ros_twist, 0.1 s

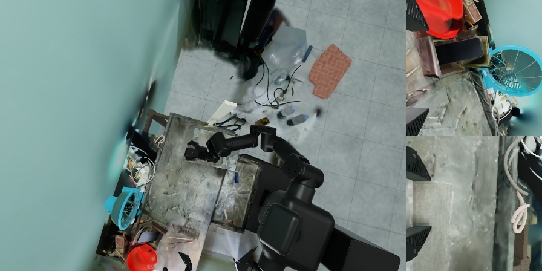R 534 -132 13, 56 11 -82, 18 -98 0, 70. L 379 444 168, 76 -32 -57, -39 -92 1, 108. Camera 430 -144 1383, 3 -8 -100, -92 -38 0

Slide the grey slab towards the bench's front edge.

right_twist: {linear: {x: -0.002, y: 0.001, z: 0.117}, angular: {x: 0.00, y: 0.05, z: 0.01}}
right_gripper: {position: 0.070}
left_twist: {linear: {x: 0.000, y: 0.000, z: 0.000}, angular: {x: 0.00, y: 0.00, z: 0.00}}
left_gripper: {position: 0.108}
